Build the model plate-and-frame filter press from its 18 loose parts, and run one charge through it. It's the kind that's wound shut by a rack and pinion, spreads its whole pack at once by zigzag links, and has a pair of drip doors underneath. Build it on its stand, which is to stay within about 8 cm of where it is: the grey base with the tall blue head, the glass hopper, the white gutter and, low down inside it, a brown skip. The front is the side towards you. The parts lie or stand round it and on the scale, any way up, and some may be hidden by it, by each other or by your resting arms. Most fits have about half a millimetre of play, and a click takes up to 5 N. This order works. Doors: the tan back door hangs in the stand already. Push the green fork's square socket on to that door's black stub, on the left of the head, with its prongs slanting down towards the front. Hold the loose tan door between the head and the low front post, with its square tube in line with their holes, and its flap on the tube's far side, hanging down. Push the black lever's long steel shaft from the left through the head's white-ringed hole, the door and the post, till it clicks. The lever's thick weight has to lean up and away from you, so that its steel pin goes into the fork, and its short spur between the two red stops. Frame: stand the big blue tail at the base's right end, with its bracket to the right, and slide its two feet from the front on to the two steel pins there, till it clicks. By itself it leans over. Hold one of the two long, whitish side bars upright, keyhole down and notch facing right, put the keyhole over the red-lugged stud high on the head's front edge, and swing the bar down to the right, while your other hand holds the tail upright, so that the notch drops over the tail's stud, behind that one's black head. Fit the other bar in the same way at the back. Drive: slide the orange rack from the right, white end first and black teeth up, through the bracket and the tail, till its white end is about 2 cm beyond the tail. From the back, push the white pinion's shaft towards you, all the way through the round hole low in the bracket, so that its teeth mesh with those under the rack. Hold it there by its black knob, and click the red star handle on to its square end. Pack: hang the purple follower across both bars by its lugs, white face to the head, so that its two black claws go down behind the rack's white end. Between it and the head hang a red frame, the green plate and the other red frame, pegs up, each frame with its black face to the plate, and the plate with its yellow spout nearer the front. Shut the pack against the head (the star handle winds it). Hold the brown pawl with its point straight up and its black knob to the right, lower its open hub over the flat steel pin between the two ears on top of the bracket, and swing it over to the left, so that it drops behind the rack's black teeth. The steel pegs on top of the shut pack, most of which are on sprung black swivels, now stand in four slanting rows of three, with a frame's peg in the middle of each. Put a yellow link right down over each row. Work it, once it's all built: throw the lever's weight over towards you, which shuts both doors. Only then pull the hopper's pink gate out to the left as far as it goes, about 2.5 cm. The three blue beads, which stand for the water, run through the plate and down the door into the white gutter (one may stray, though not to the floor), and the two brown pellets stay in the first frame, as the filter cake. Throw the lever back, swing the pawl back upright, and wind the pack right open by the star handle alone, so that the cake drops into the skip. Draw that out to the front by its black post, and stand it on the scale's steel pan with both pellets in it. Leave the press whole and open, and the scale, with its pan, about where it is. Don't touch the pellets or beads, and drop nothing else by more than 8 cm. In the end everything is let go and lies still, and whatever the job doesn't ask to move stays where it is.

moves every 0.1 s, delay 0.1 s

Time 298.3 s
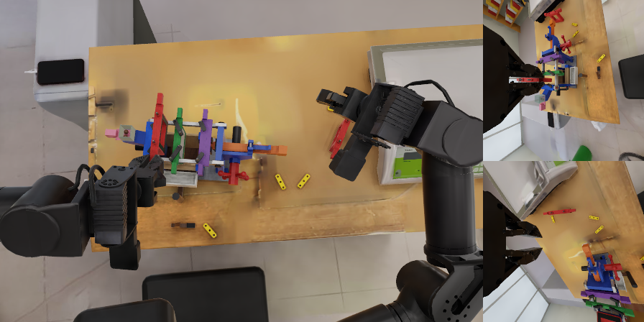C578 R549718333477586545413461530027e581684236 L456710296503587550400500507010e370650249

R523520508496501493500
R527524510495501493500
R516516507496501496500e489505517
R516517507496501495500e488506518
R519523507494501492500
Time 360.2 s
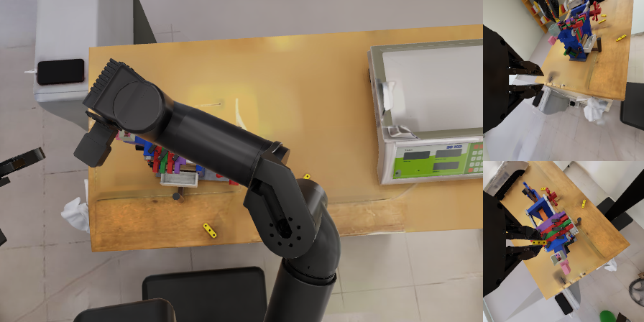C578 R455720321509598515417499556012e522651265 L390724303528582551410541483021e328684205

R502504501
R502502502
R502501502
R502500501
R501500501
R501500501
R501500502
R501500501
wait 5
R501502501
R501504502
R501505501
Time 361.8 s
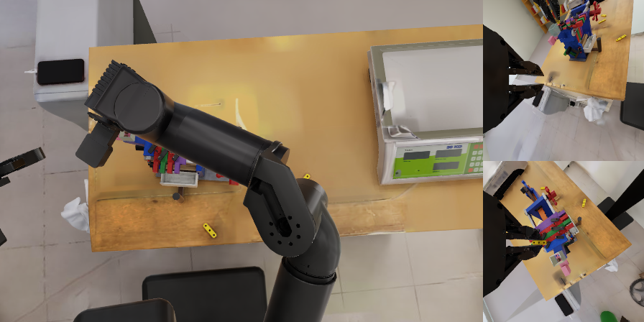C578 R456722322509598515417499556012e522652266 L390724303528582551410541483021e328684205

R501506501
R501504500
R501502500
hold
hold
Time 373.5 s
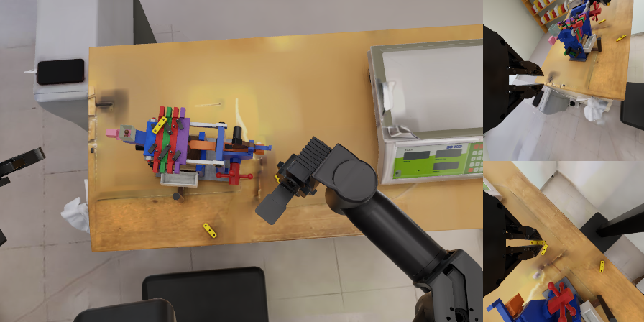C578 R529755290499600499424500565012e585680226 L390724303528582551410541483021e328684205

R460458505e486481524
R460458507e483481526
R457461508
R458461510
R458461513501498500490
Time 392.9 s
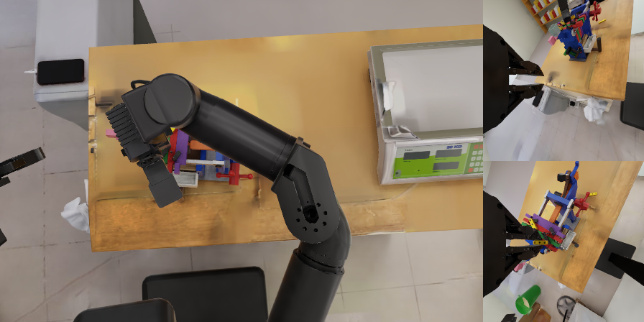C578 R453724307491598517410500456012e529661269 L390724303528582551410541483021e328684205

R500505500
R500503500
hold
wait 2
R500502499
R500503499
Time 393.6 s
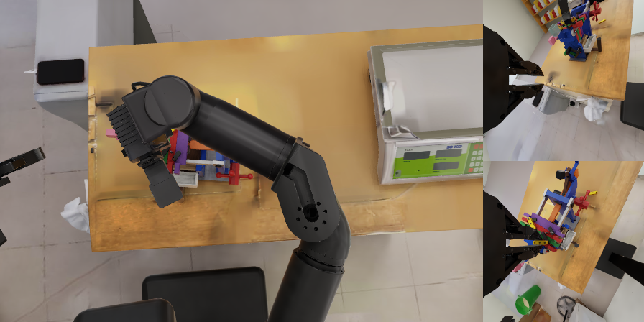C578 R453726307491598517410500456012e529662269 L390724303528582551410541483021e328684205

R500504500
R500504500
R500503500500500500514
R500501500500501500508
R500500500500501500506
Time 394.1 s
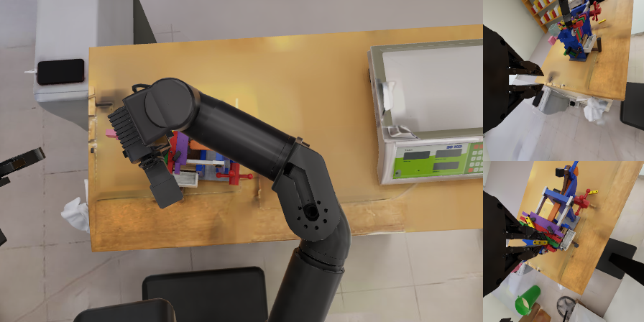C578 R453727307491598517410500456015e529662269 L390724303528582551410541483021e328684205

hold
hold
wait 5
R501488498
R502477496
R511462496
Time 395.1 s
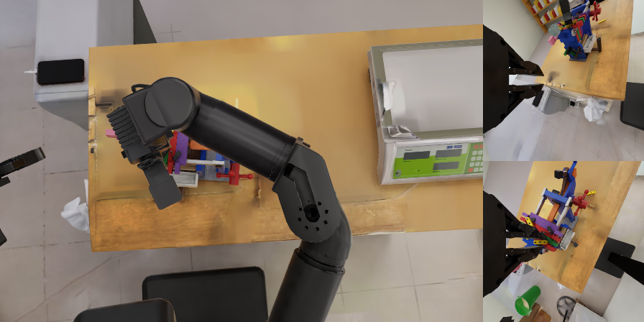C578 R454725306492598516410500457019e530661268 L390724303528582551410541483021e328684205

R519453495
R528465497501500500509
R533483496501500500509
R536494494500500500508
R522496496
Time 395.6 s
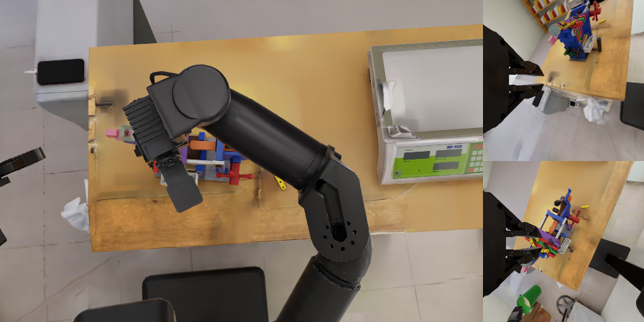C578 R466710304492598517410500457025e538655263 L390724303528582551410541483021e328684205

R521502496
R528507494
R536508494
R522505496
R521508496
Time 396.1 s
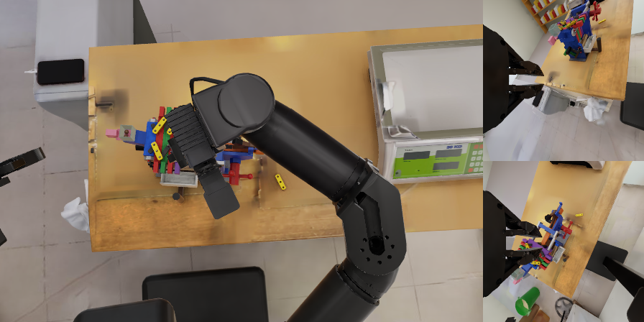C578 R480712301492598517410500457027e550657259 L390724303528582551410541483021e328684205

R527512495e521504488
R534515494e525507486
R521509496
R520511496
R525516495
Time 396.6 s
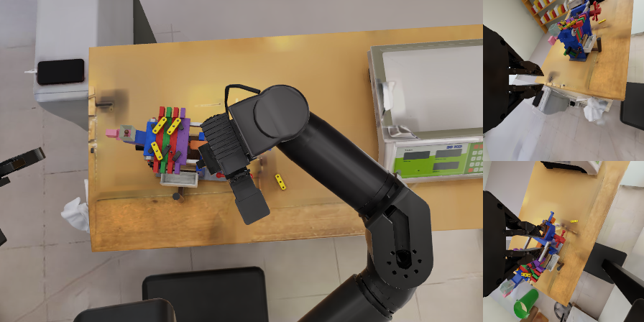C578 R492717300492598517410500457027e560660253 L390724303528582551410541483021e328684205

R531520494
R519514495
R518515496
R523519495
R528523494
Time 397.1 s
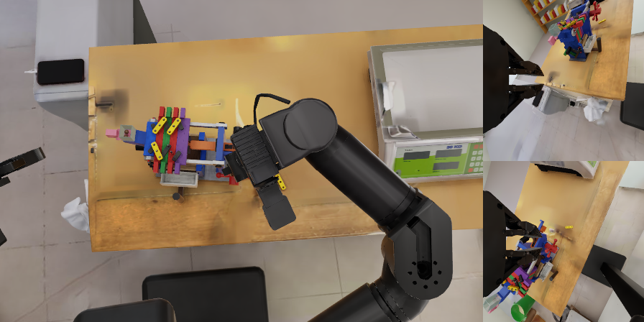C578 R504725298492598517410500457027e568666249 L390724303528582551410541483021e328684205

R517515496
R515516496499499500500
R520522496
R525527495
R515517496
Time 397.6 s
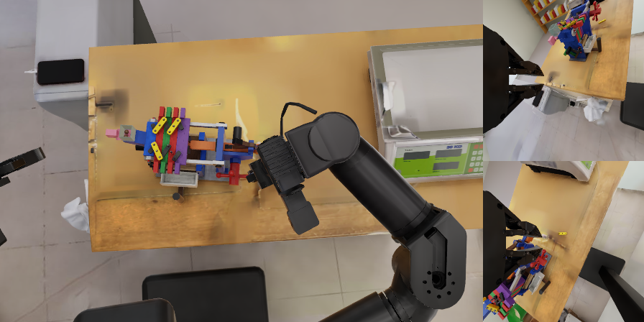C578 R516735296492598517410501456027e574673244 L390724303528582551410541483021e328684205

R512519497
R516525498
R520531495
R512520496e506516495
R507521497e504515497
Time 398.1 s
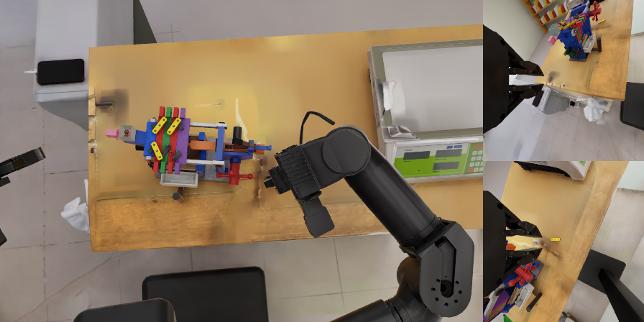C578 R524746295492598517410501456027e579679239 L390724303528582551410541483021e328684205

R506526499
R507527497
R505521497
R503515498
R501512499
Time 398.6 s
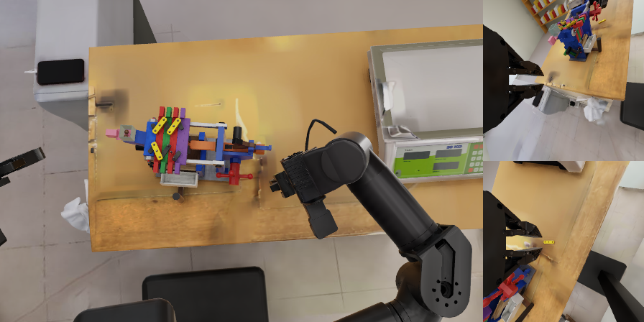C578 R528757295492598516410500456027e581685237 L390724303528582551410541483021e328684205

R499511500
R499510500
R499508500
R499507501
R499506501
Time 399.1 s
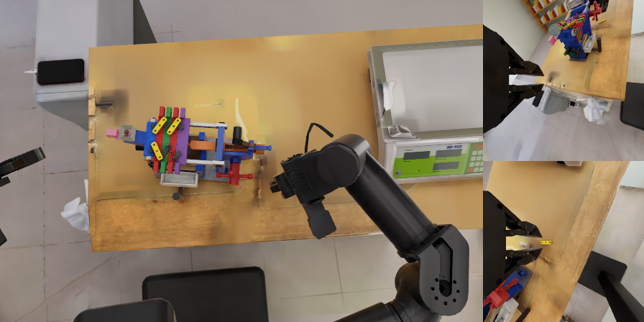C578 R528762295492598516410500456027e581686237 L390724303528582551410541483021e328684205

R498506500
R498506500
R498504500
R498501500
hold
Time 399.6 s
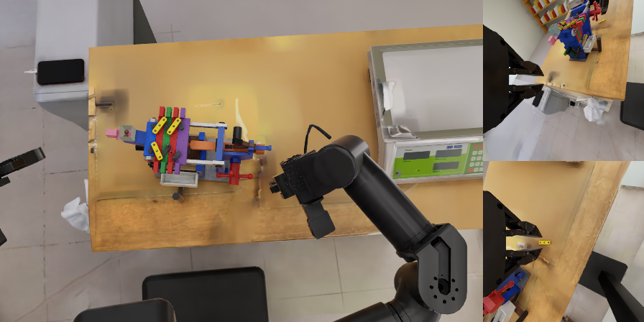C578 R528764295492598516410500456027e581687237 L390724303528582551410541483021e328684205

hold
R498509503
R497516505
R498518503
R498511502
R498509501
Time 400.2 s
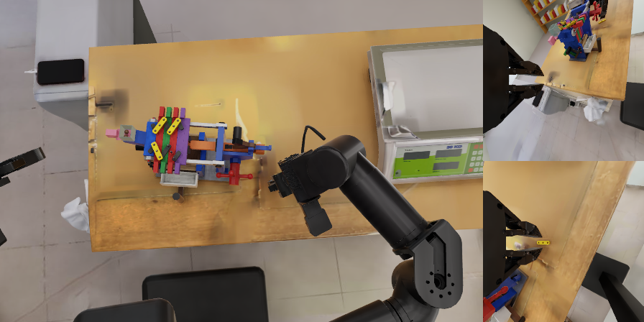C578 R527769297492598516410500456027e580689238 L390724303528582551410541483021e328684205

R499509502
R499509501
R499507501
R498507501
R499504500
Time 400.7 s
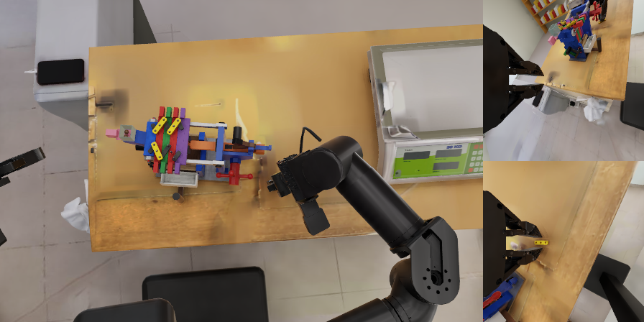C578 R527773297492598516410500456027e580690239 L390724303528582551410541483021e328684205

R499504500
R499506501
R499505501
R499503500500500501472
R500501500500500501472
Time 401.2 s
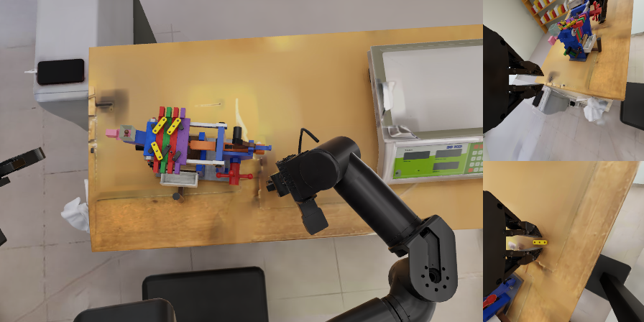C578 R526775298492598516410500456024e579691239 L390724303528582551410541483021e328684205

R500500499500500500481
R500500499500500500489
R500501500500500500489
R501501500500500500489
hold
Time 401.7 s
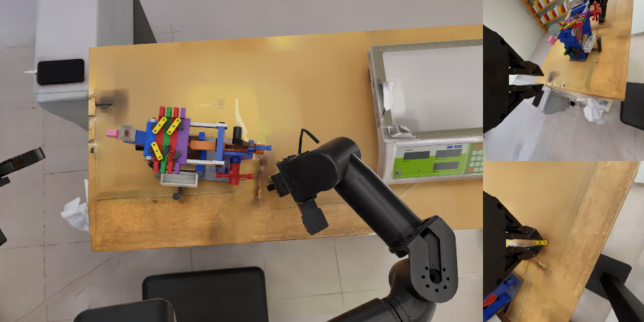C578 R526775298491598517410500456012e579691239 L390724303528582551410541483021e328684205

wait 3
R500489500
R501477500
R496460500
R490449498
R483446500
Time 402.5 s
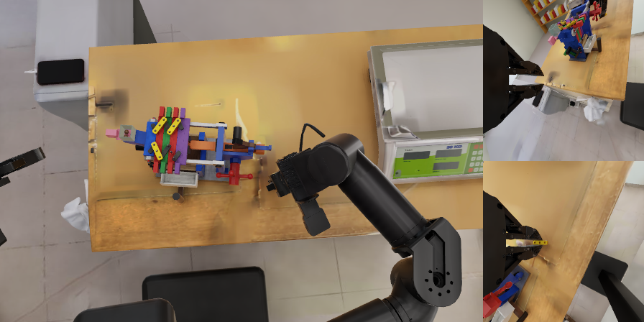C578 R525764296491598515410499456012e579687240 L390724303528582551410541483021e328684205

R478448501
R474450503
R472450504
R469452505e483482519
R467453506e481481520
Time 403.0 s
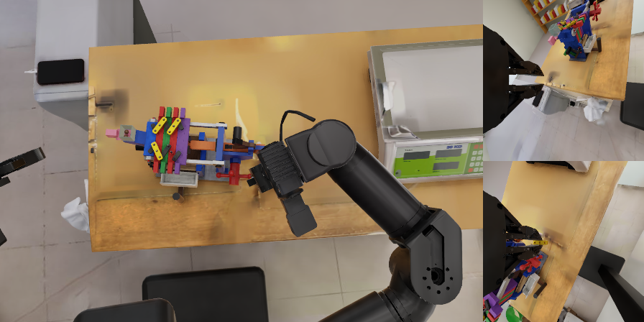C578 R513739295491598515410499456012e574677245 L390724303528582551410541483021e328684205

R462456506
R462457507
R460460507
R459461508
R456464509500500499490e460466516
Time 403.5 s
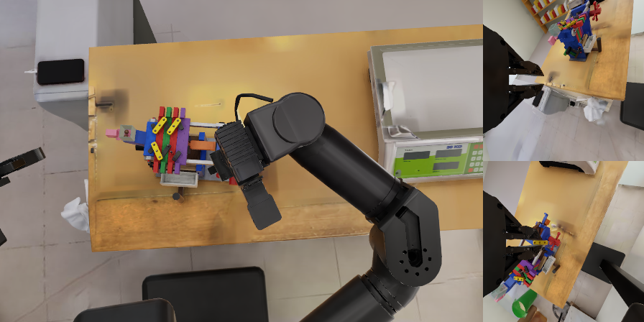C578 R493718297491598516410499456012e562666254 L390724303528582551410541483021e328684205

R454467510e456465514
R458477511
R463487510
R465492509
R477495505e477487503
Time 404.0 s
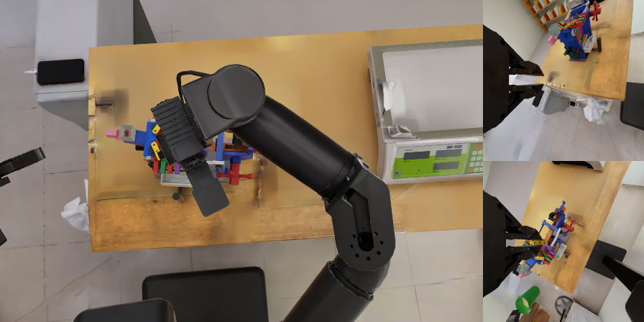C578 R473707302492598516410499456012e544655261 L390724303528582551410541483021e328684205

R482508506e482492503
R485516510
R482519507
R485517505
R490514503
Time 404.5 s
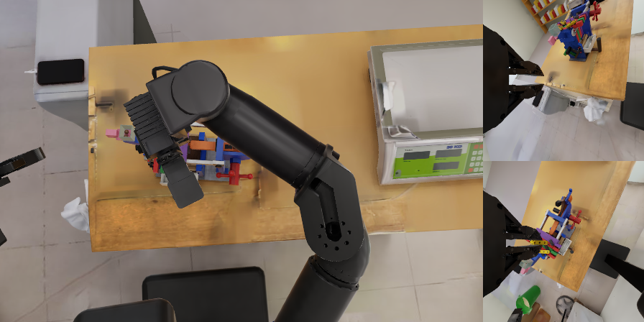C578 R464712306492598516410500456012e535654264 L390724303528582551410541483021e328684205

R495513502
R497511501
R498509500
R498505499
R499504499
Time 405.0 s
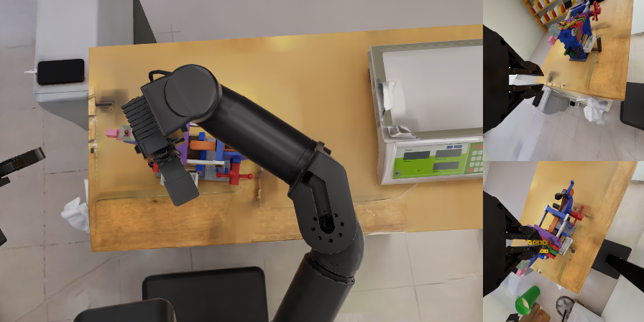C578 R462718307492598516410500456012e534657266 L390724303528582551410541483021e328684205

R499505500
R499506500
R499506499
R499504499
R500502499
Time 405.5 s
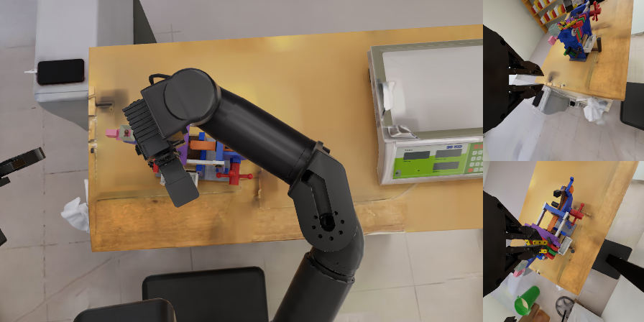C578 R461720307492598516410500456012e534658266 L390724303528582551410541483021e328684205

hold
hold
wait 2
R499502501
R499505501
R499504501
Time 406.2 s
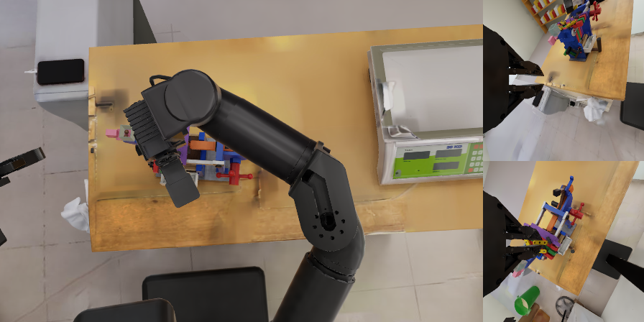C578 R461721307492598516410500456012e535659266 L390724303528582551410541483021e328684205

R499504500
R499505501501499500490
R499505500
R500502499
hold
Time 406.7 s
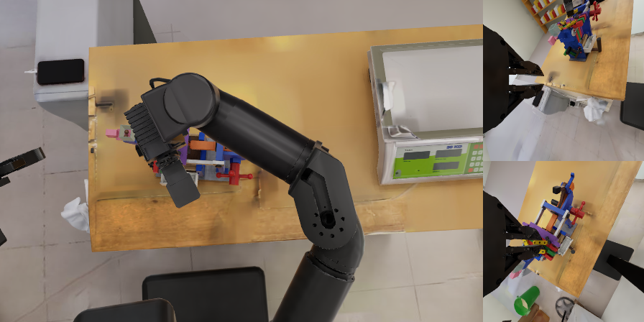C578 R461723307492598517410500455012e535660267 L390724303528582551410541483021e328684205

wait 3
R500501500
R500503500
R500505500
R500505500
R500505500
R500503500
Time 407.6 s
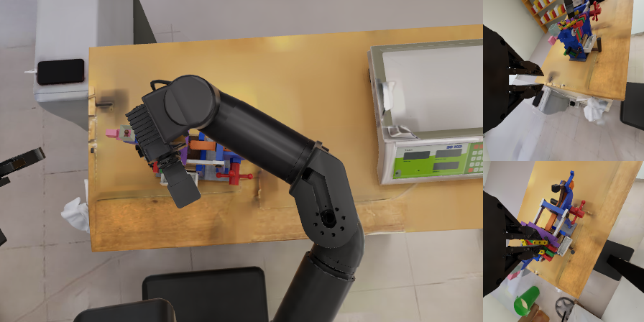C578 R461725307492598517410500455012e535660267 L390724303528582551410541483021e328684205

hold
hold
hold
R500502500
R500503500
R500504500
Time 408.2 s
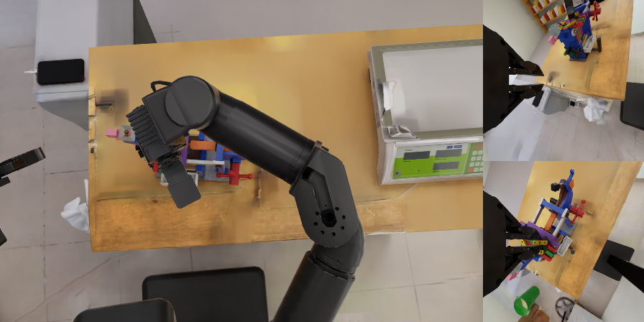C578 R461726307492598517410500455012e535661267 L390724303528582551410541483021e328684205

R500504500
R500502500500500500514
R500501500500500501508
R500500500500500501506
hold
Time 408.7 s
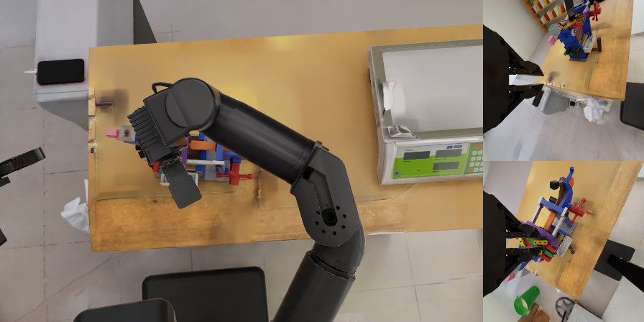C578 R461727307491598517410499455018e536661267 L390724303528582551410541483021e328684205

hold
hold
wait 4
R501488498 L503501501496497494517
R502477496 L506502502492493488517
R507467501506497498500 L507505503491492487513
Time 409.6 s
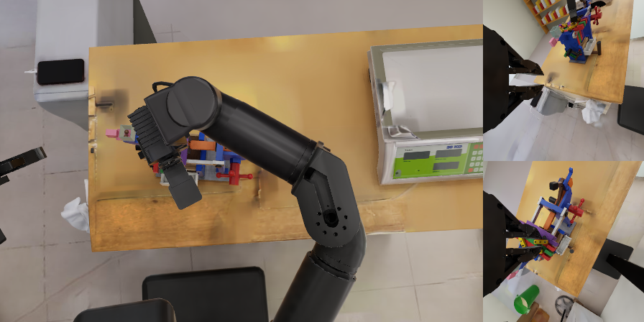C578 R461724306491598516411498455018e536661267 L391724303531582549413545479029e328684205

R510464504510493497500 L508507503492493488505
R508469503510493498500 L507506502494494491500
R510475504509490499507e508497496 L509506503492493490500
R514477504509485499506e509501497 L513507503489492487500
R515481505507483500505 L513510504488492487500
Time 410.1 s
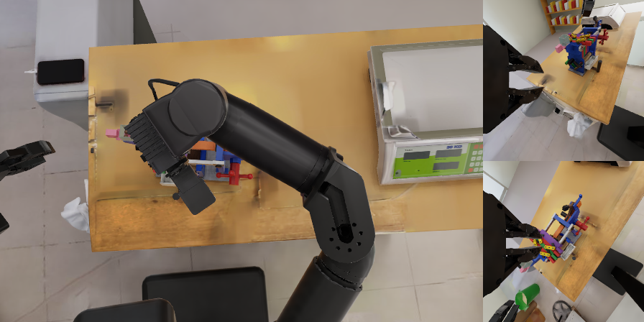C578 R466710307491595528418509443021e538655263 L395726305542580542429558461037e328685207

R515484504505482500500 L514510504488492487500
R516488504504482501500 L515510505487492487500
R516489505503482502500 L515510505487492488500
R520491505502484502500 L516511505486492488500
R511494503500489501500 L510508503492496493500
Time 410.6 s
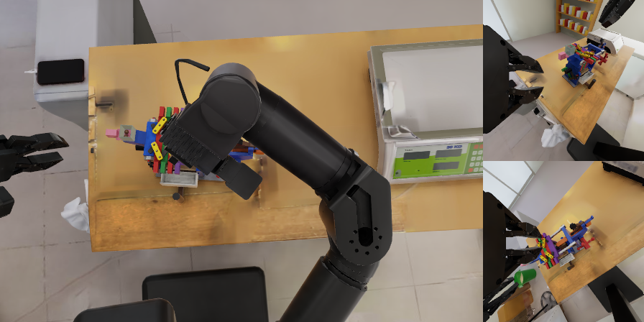C578 R474705309480593532439514422024e543657262 L402729307556577532451561438037e329685211

R518490504501484499500e515463468 L510508503492496494500
R528489506501479499500e525478471 L514508504488494491500
R534489506500474499500e535491472 L517510505485493489500
R544492506498475497500e538495471 L516511505486493490500
R552495504496475494500e538494468 L514510504487494492500
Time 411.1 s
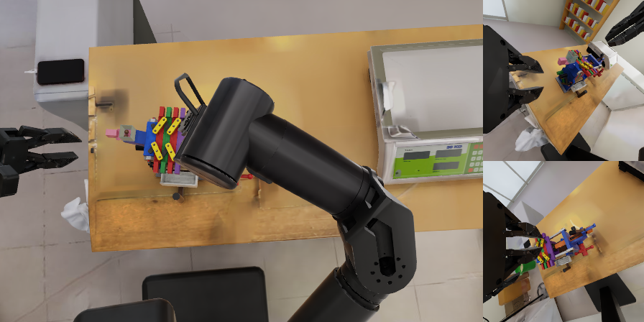C578 R478705311474592528453513413024e548649255 L409732309565572524469554422037e331686217

R554497501495477493500e534493469 L511508502490496494500
R556505496491477487500e523490474 L513509503488496494500e505508513
R556513492488478482500e511489482 L516510504485494492500e507509516
R546520489486480479500e496488492 L520512504483494491500
R533523489487484480500 L519512504483494491500
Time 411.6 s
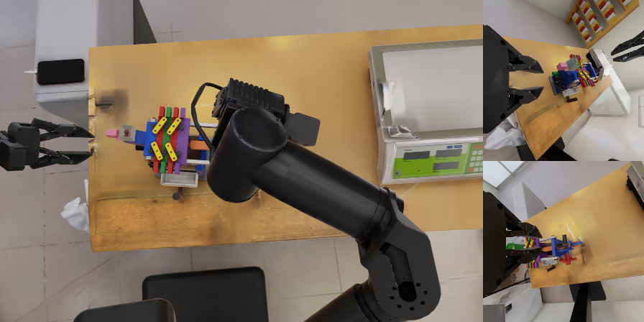C578 R494707312479597513480508402024e555646248 L415736311573567515484537409037e333688224

R513523494492492487500 L519511504483495492500
R502521498496496493500 L518513503483495492500
R500513499498498497500 L519513503482496493500
R501505499 L519513503481496494500
Re496494497 L519511502483496494500
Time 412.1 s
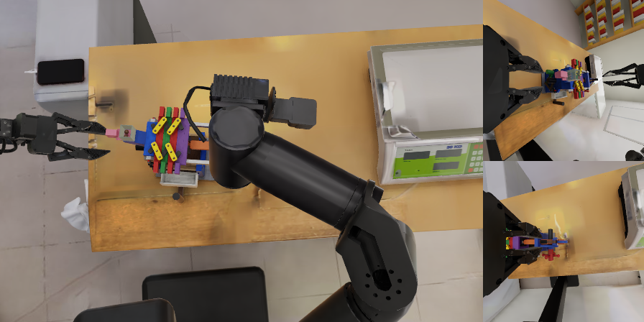C578 R499716310495600500493500400024e551644250 L424741314582558503497509400037e338690233

Re496494497 L516510501486497495500
R502499503 L512509500488498496500
R500499502 L511508500492499498500
L509507499496500499500
L508505499e503508503
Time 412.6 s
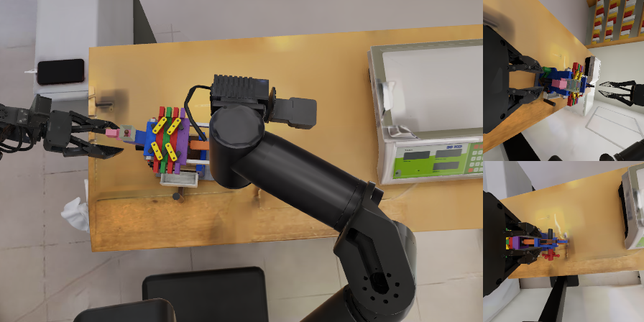C578 R499716310495600500493500400024e550643249 L431744314586551496502489401037e343693239

L506505499498500500500e502508502
L507504499497500499500
L507504499497500499500
L506503499
Re497495498 L504501499
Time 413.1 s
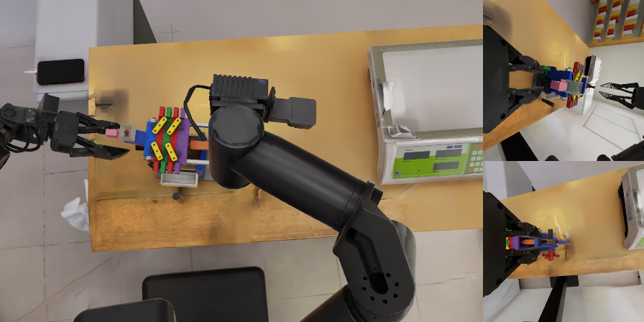C578 R499716310495600500493500400024e550643249 L434746314586550494502485401037e344695241

Re497495498 L503500500
L502500500
hold
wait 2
L510506500
L520511499
